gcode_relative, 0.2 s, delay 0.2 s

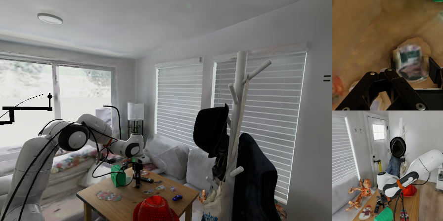R 586 92 10, 0 -1 -100, 59 80 -1, 50. Camera -38 -744 647, 72 69 -12, 69 -72 3

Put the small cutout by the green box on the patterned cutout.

G91 G1 X0.0 Y0.1 Z1.5 A0.0 B0.0 C0.0 S46.2
